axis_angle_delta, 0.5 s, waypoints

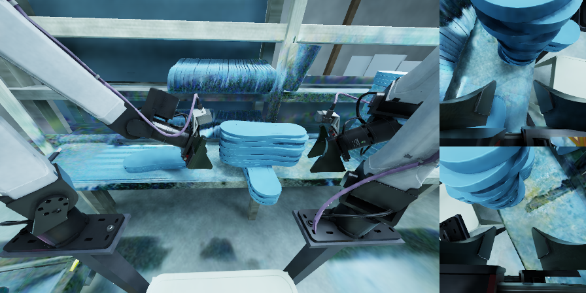R 186 -328 59, 30 73 -61, 89 -45 -10, 87. L 210 22 61, 18 -86 -48, -97 -23 3, 87. Camera -157 -4 351, 83 -4 -56, -3 -100 2

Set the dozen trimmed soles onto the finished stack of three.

right position: -0.3 1.1 0.5; rotation: 0.97 0.14 -0.22 4.5
left position: -0.4 -0.5 0.4; rotation: -0.58 -0.50 -0.64 3.3
